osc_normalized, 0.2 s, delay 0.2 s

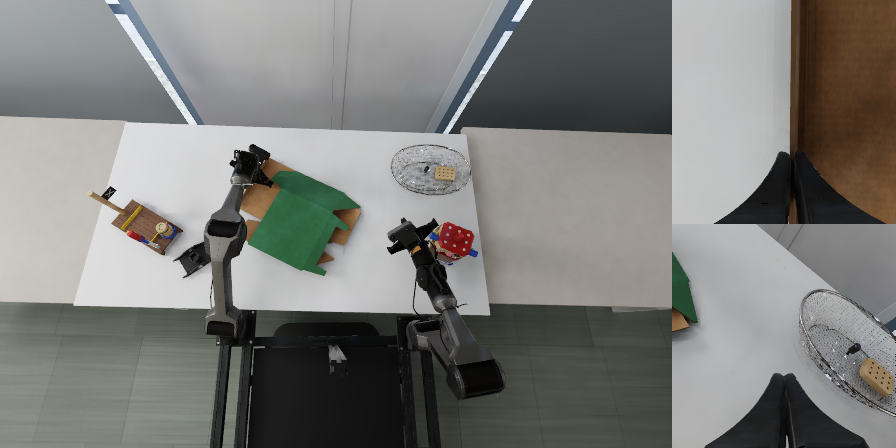R 326 -233 196, 84 15 -52, 44 -75 49, 0. L 531 300 43, 21 16 -96, -40 -89 -23, 4. Camera 0 0 1108, 32 -2 -95, 3 -100 3

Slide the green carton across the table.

[-0.069, 0.138, -0.028, -0.070, -0.055, 0.141, 1.00, 0.015, -0.113, 0.000, 0.093, -0.067, -0.139, 1.00]
